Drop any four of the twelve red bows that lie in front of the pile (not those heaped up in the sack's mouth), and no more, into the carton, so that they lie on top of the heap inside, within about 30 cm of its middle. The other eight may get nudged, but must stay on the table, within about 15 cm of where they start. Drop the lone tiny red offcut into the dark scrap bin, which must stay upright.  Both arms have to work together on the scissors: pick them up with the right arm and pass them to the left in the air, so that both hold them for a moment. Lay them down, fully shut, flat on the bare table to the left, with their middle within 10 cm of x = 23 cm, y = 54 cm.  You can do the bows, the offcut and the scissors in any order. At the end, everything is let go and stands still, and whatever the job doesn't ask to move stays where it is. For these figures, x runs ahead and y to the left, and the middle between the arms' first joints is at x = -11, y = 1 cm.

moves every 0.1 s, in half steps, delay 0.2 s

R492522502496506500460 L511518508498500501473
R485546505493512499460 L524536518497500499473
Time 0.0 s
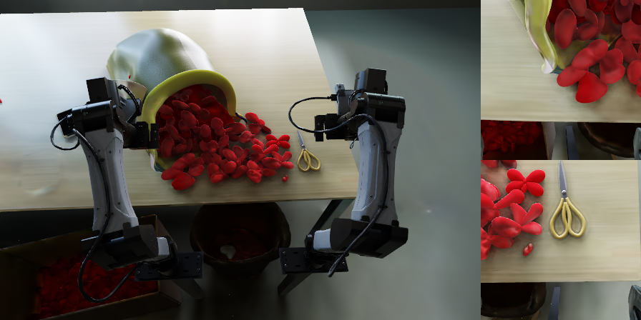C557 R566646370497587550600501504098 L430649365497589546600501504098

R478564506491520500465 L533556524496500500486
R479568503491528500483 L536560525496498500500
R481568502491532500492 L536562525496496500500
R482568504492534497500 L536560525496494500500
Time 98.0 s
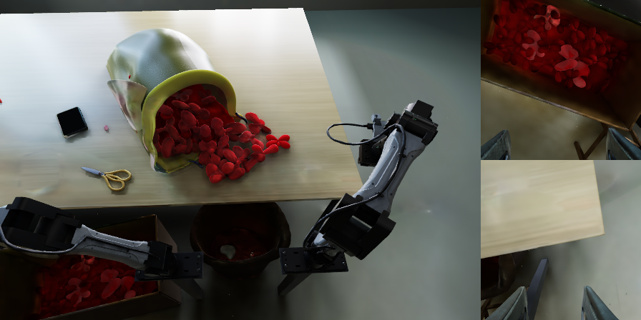C557 R594664357505594534599500486038 L330694305493599515583498556063

L499490498
L499492498
L500492500
L500492500
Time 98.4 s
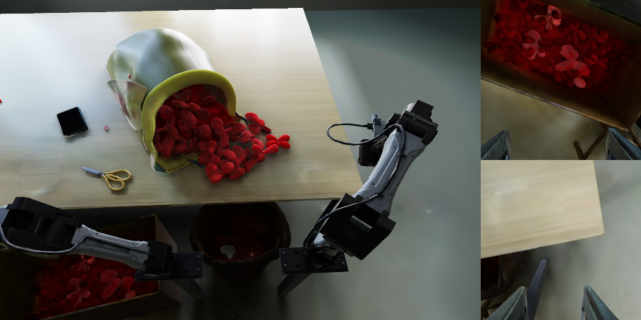C557 R594664357505594534599500486038 L330694305493599514583498556063

L500492500
L500492500
L500492500
L500494500
L500492500
L500494500
L500494500
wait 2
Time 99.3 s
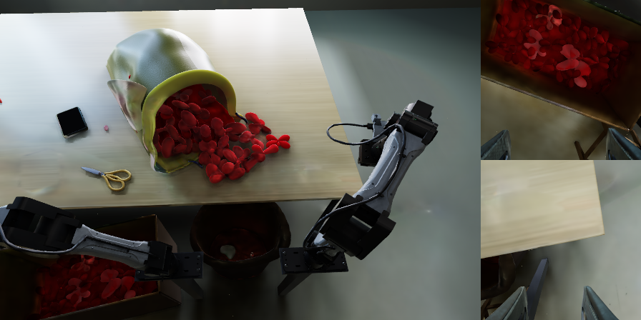C557 R594664357505594534599500486038 L330693305492599514583499556063

hold
hold
hold
hold
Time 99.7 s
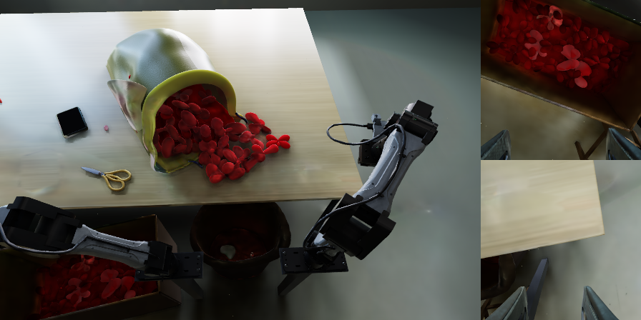C557 R594664357505594534599500486038 L330693305492599514583499556063

hold
hold
hold
hold
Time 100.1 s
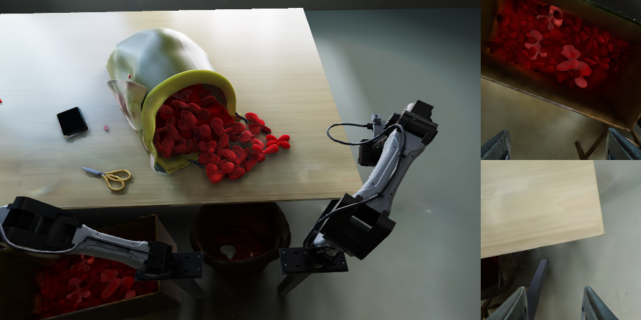C557 R594664357505594534599500486038 L330693305492599514583499556063

hold
hold
hold
hold
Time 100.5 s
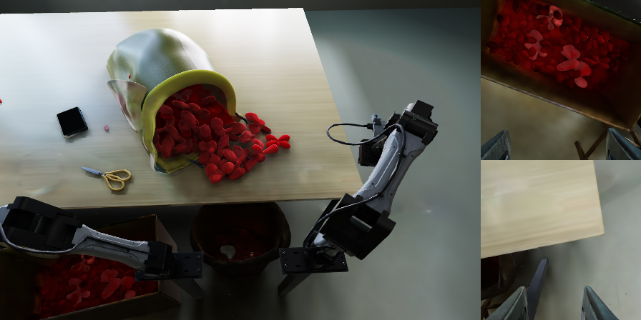C557 R594664357505594534599500486038 L330693305492599514583499556063

hold
hold
hold
hold
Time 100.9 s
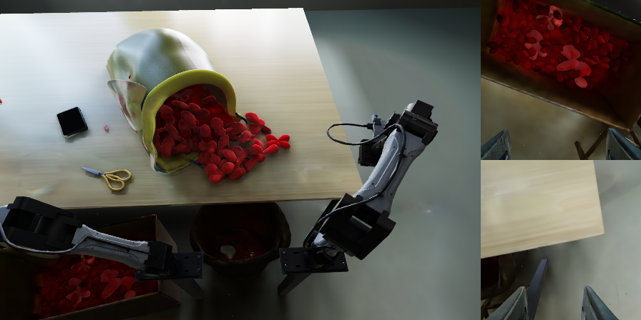C557 R594664357505594534599500486038 L330693305492599514583499556063

done
